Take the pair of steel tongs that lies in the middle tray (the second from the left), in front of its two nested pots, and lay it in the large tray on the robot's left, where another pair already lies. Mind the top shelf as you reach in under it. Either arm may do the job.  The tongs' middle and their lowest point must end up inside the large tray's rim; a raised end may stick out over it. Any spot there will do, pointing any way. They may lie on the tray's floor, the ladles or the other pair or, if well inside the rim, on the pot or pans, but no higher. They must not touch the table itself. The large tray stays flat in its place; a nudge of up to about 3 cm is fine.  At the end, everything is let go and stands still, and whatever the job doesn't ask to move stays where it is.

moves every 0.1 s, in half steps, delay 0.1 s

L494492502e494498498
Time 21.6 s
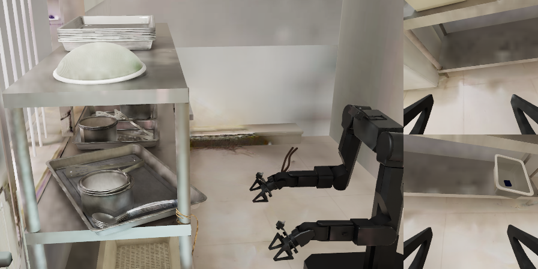C520 R568782789417555504494485599100e685755801 L575779653417555487495515599099e692755653

L470462504502500506500e475494488
L443426512505502514500e451488479
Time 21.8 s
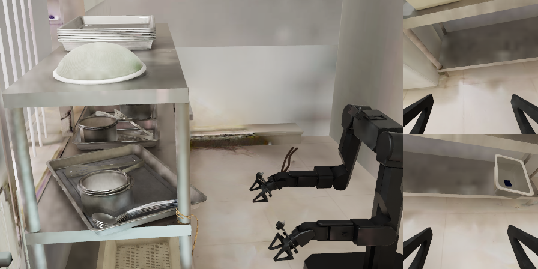C520 R568782789417555504494485599100e685755801 L575779653418555487494514599100e691755652

L412378525505506522500e418476467
L396340524504508526500e397464453
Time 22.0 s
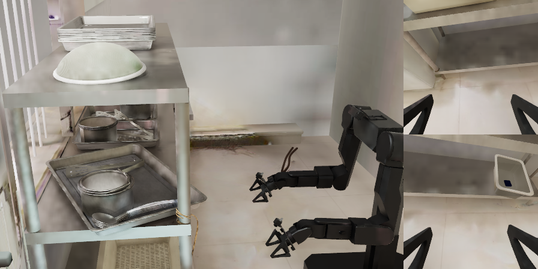C520 R568782789417555504494485599100e685755801 L567771656415552490494509599100e685753650

L394308531504512528500e385450447
L399286542504514530500e375434444
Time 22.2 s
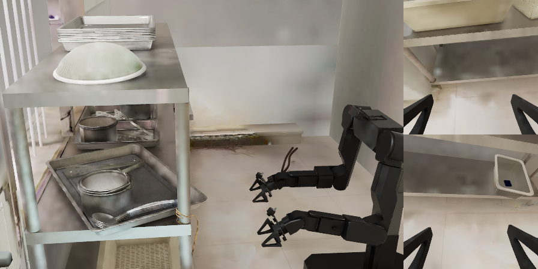C520 R568782789417555504494485599100e685755801 L560760658412547494496506600100e677751647

L411272550506514530500e372414440
L428268556504516526500e372396436
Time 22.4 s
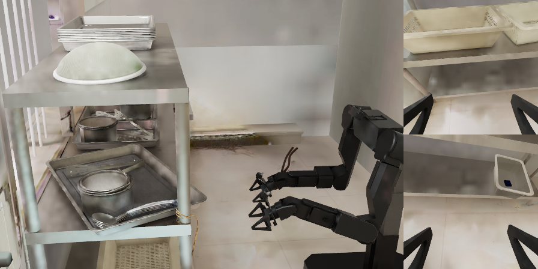C520 R568782789417555504494485599100e685755801 L548735664408538501500499600100e662742641

L448268559501520522500e378376436
L468274556499520518500e390362437
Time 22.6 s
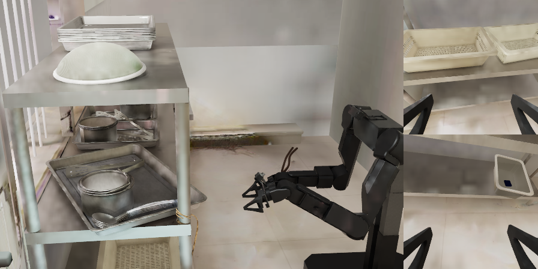C520 R568782789417555504494485599100e685755801 L543720669406535506505497600100e652734636

L489290549497518514500e406348438
L505310542494516508500e426338441
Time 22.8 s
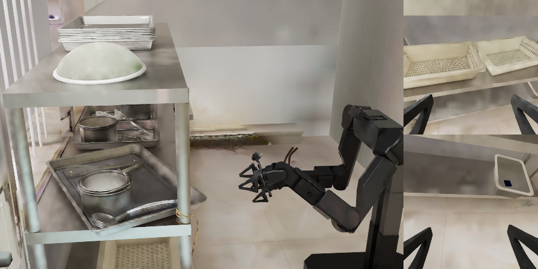C520 R568782789417555504494485599100e685755801 L540699675406531513512495599100e642720631

L522330531490514501500e445334444
L533350520490510497500e465334450
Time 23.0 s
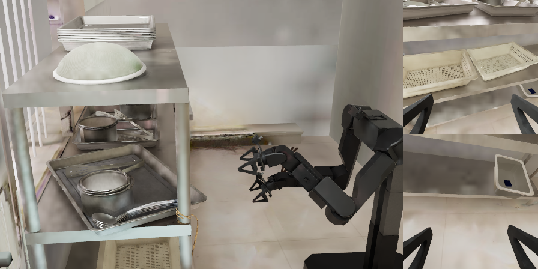C520 R568782789417555504494485599100e685755801 L541683679407532518518495598100e635705625

L542372505488504495500e485340453
L547394493486500493500e503348456
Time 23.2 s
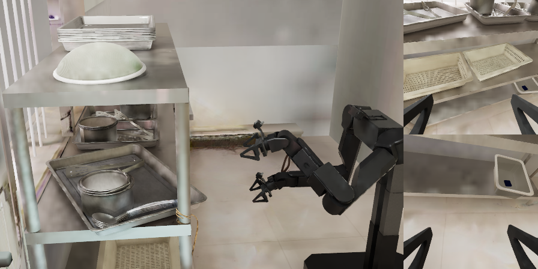C520 R568782789417555504494485599100e685755801 L544669681409536521520495598100e631689621

L551412483489498489500e518362461
L552426475491496487500e528376466
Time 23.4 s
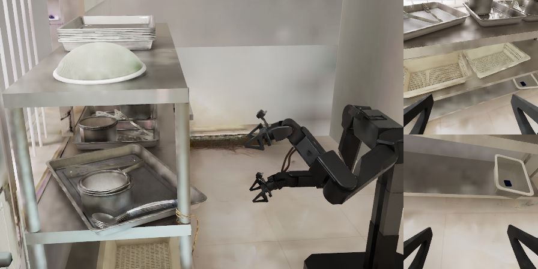C520 R568782789417555504494485599100e685755801 L548661681411542520520497598100e631674617

L548438469491492489500e534394470
L544452467493492492500e536412476
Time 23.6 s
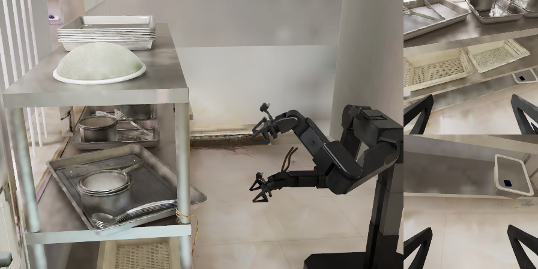C520 R568782789417555504494485599100e685755801 L554653678414548516517498598100e634661614

L540466474495494492500e533430480
L532476474494492494500e529450484
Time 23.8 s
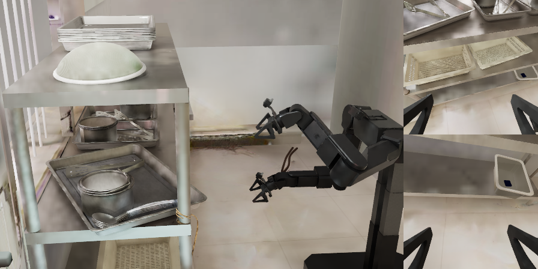C520 R568782789417555504494485599100e685755801 L556651676415551515516498599100e636655612

L521482483496496498500e519468489
L512490493e512486493
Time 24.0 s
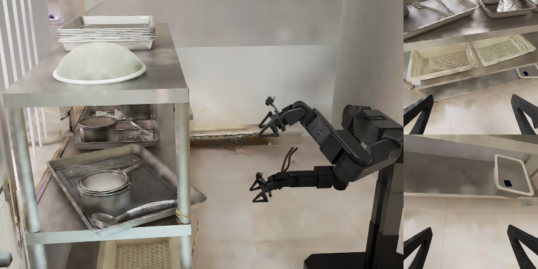C520 R568782789417555504494485599100e685755801 L559649674417554512514499599100e638651611

L506494492
L506494494
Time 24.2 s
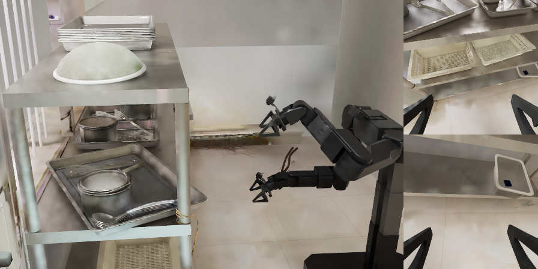C520 R568782789417555504494485599100e685755801 L559649674417554512514499599100e639650611

L504494494
L506494494
L506494494
L506494494
L504494494
L504494494
L504494494
L504494496
L504494496
L504494496
L504494496
L504494496
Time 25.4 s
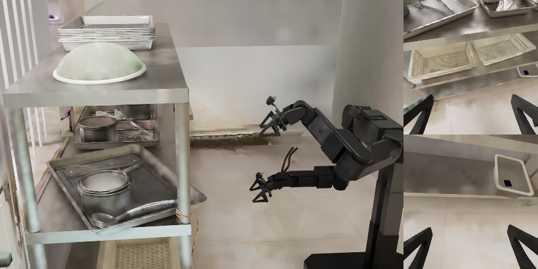C520 R568782789417555504494485599100e685755801 L560649674417554512514499599100e639650611

L502496496
hold
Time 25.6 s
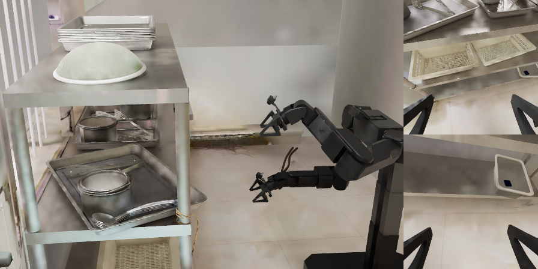C520 R568782789417555504494485599100e685755801 L560648674416553512514499599100e639650611

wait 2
B505501497
B510502494
B515503492
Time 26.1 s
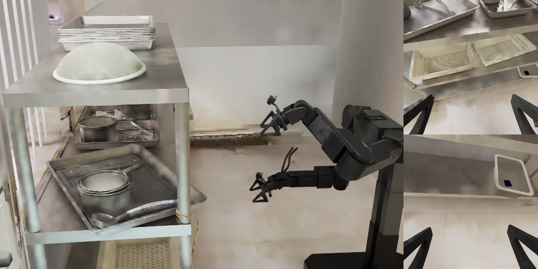C520 R568782789417555504494485599100e684755801 L560648673416553512514500599100e639650611

B519504491
B520505491
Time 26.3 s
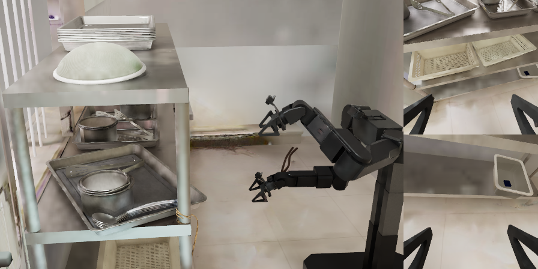C520 R567782789417555504495485599100e683755801 L558648674416553512514500599100e637650611

B520505491
B520506491
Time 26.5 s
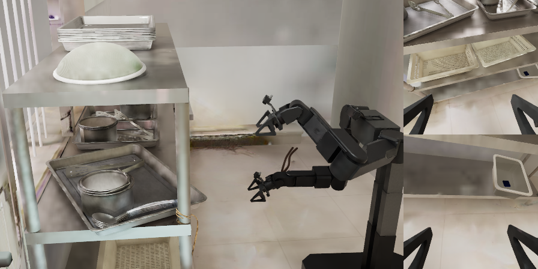C520 R565782790417555505496485599100e682755801 L555648675416553513515500599100e634650611

B520505491
B520505490
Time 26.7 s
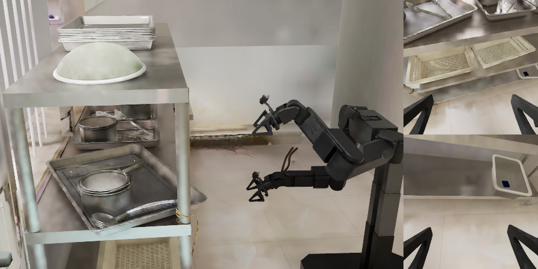C520 R563782791417555506497485599100e680755801 L552648676417553514516500599100e629650611

B520505490
B520505490
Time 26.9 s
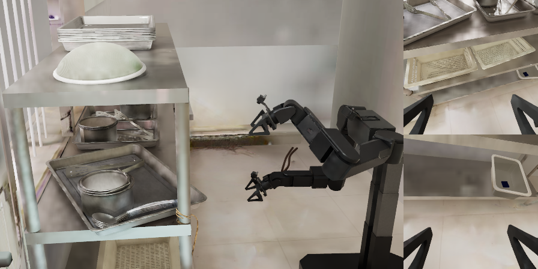C520 R561782792417555507498485599100e678755800 L549648677417553515517500599100e627650611

B520505491
B520505491
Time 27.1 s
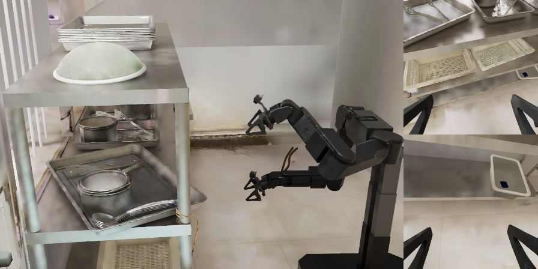C520 R559782793417555508499485599100e676755800 L546648678417553516518500598100e622650612

B521505491
B521506491
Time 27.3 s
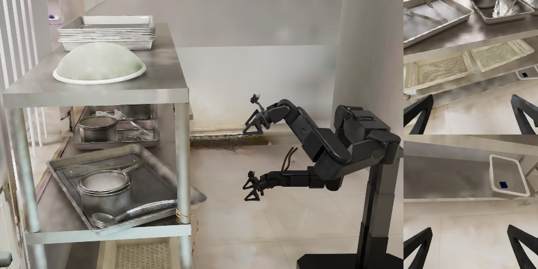C520 R558782793417555508499485599100e675755800 L544648679417553516519500598100e620650612

B521506491
B520506491
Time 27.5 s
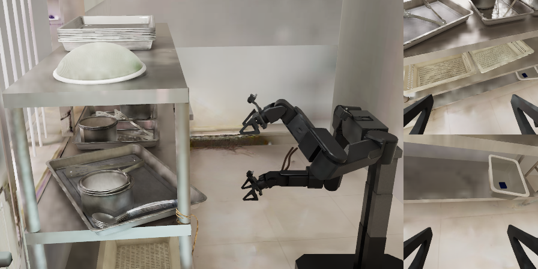C520 R556782794417555509500485599100e673755800 L541648679417553517520500598100e616650612

B520505491
B520505490
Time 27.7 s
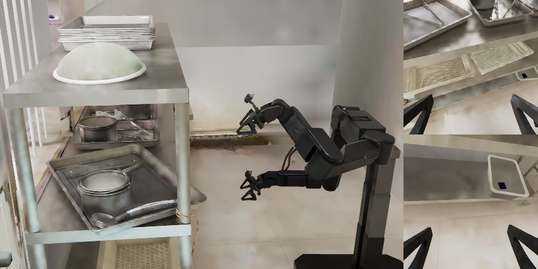C520 R554782795417555510501485599100e671755799 L538648680417553518521500598100e613650612

B520505490
B520505490
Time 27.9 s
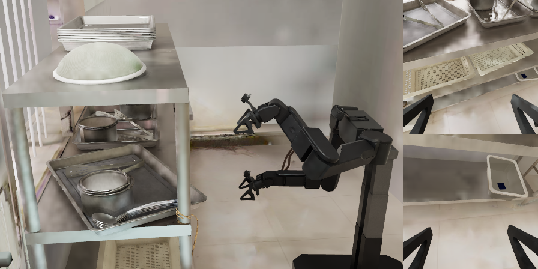C520 R552782796417555510502485599100e670755799 L535648681417553518522500598100e609650612

B520505491
B520505491
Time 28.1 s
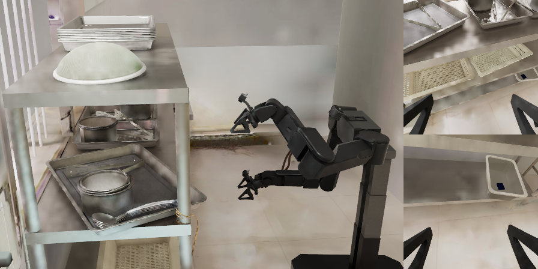C520 R550782797417555512503485599100e668755799 L531648683418553520523500597100e605650613

B520505491
B520506491
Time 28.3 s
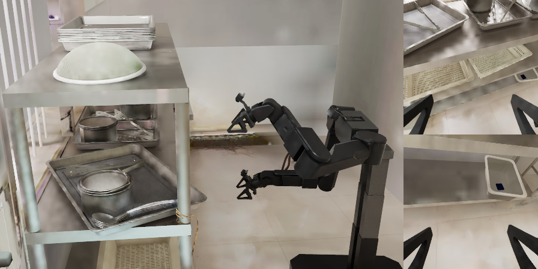C520 R549782798417555512504485599100e666755799 L529648684418553520523500597100e602650613

B521506491
B521506491
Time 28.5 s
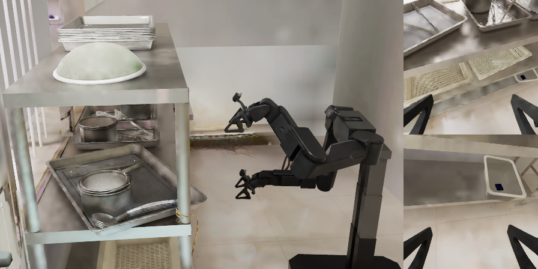C520 R547782799418555513505485599100e665755798 L527648685418553521524500597100e599650614

B521505491
B520505490
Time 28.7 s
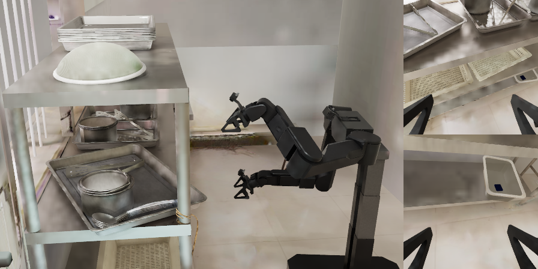C520 R545782800418555514506485599100e663755798 L524648686418553522525500597100e595650614

B520505490
B520505490
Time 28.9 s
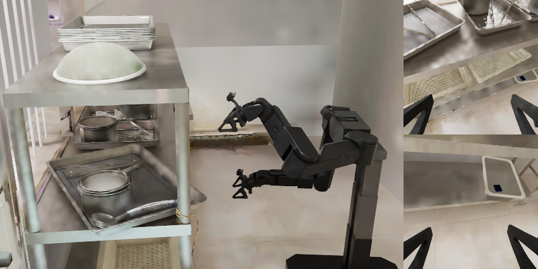C520 R544782801418555514507485599100e661755798 L521648687418553522526500597100e592650615

B520505491
B520505491
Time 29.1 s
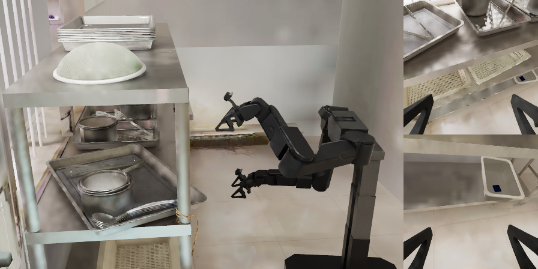C520 R542782802418555515508485598100e659755798 L518648688419553523527500596100e588650615

B520505491
B520506491
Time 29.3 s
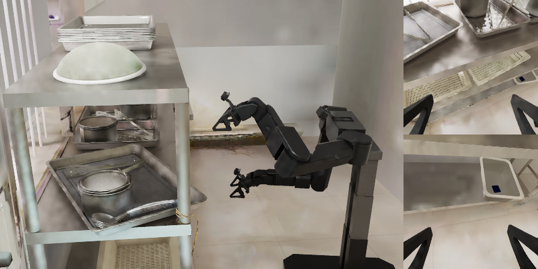C520 R540782803418555516509485598100e657755798 L515648690419553524528500596100e585650616

B520506491
B520506490
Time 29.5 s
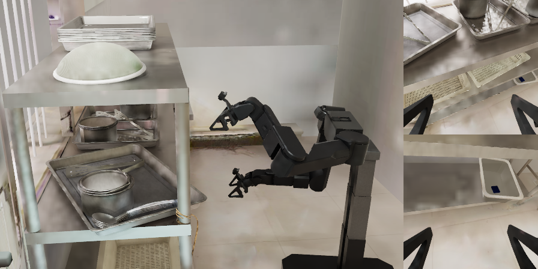C520 R539782804418555517510485598100e656755798 L513648691419553525529500596100e581650616

B520505490
B520505491
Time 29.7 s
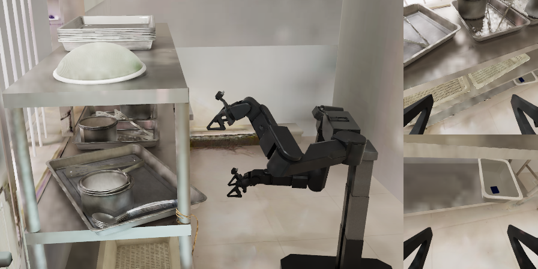C520 R537782804418555517511485598100e654755798 L510648692419553525530500595100e578650617

B520505491
B520505491
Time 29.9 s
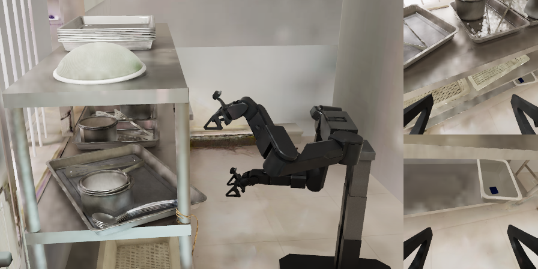C520 R535782806419555518512485598100e652755798 L507648693420553526531500595100e575650618

B520505490
B521506490
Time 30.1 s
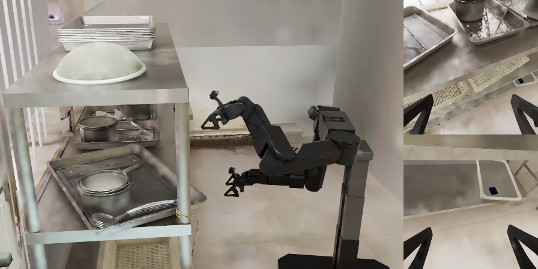C520 R534782807419555519512485598100e651755798 L504648695420553527531500595100e571650618

B521506491
B521506491
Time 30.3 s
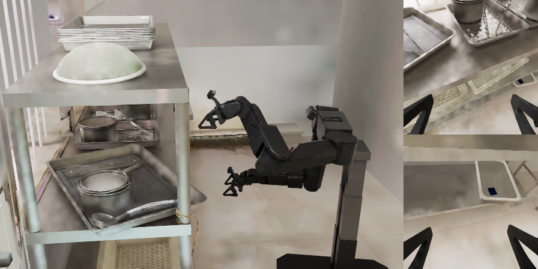C520 R532782808419555520513485598100e649755798 L502648696420553528532500595100e568650619

B520506491
B520505491
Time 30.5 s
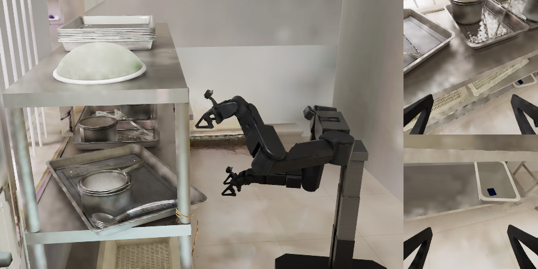C520 R530782809419555520514485598100e647755798 L499648697420553528533500594100e564650620

B520505491
B520505491
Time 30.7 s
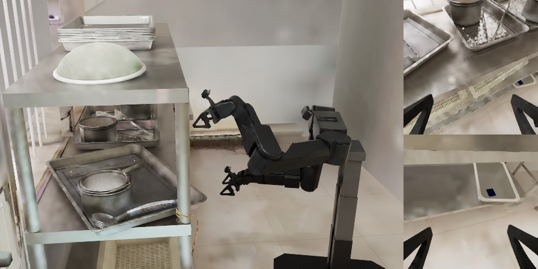C520 R528782810419555521515485598100e645755798 L496648699421553529534500594100e561650621

B520505491
B520505491
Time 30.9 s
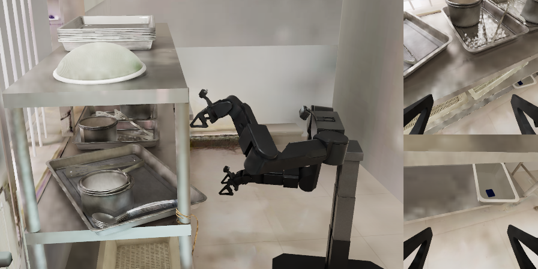C520 R527782811420555522516485597100e643755798 L494648700421553530535500594100e557650621

B520505490
B520505490
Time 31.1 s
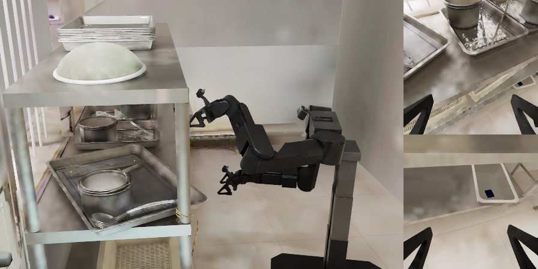C520 R525782812420555523517485597100e642755798 L491648702421553531536500593100e554650622

B520505490
B520505491
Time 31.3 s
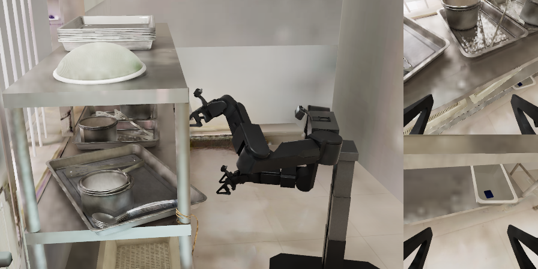C520 R524782813420555524518485597100e640755798 L488648703421553531537500593100e551650623

B520505491
B520505491
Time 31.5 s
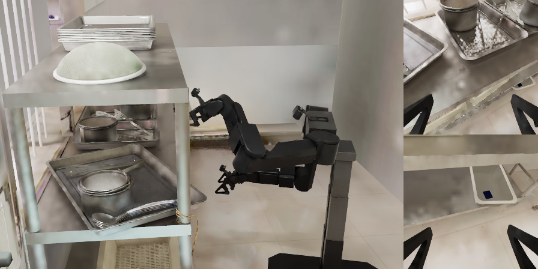C520 R522782815420555524519485597100e638755798 L486648705422553532538500593100e547650624

B520505491
B521505491
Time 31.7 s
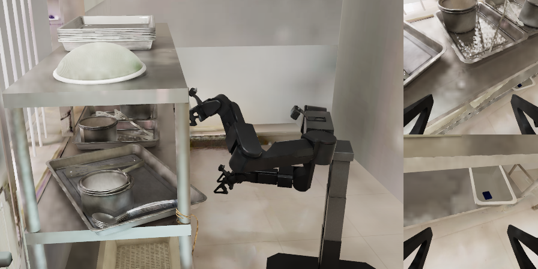C520 R520782816421555525520485597100e636755798 L482648706422553533539500592100e543650625

B521505491
B521505491
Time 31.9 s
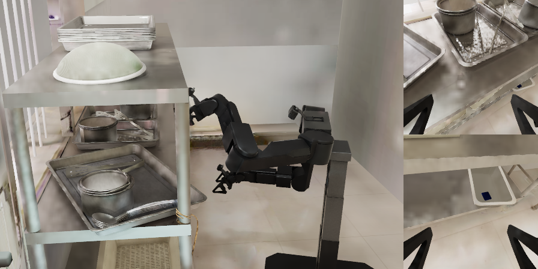C520 R519782817421555526521485597100e635755798 L480648707422553534539500592100e541650626

B521505490
B520504490
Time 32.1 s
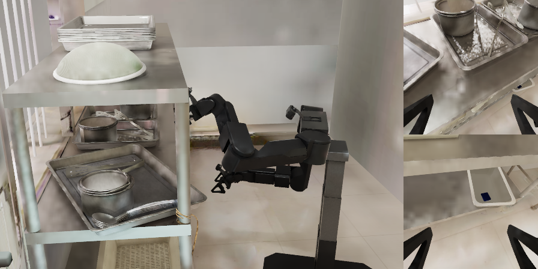C520 R517782818421555527522485596100e632755798 L477648709423553534540500591100e536650627

B520504490
B520504491
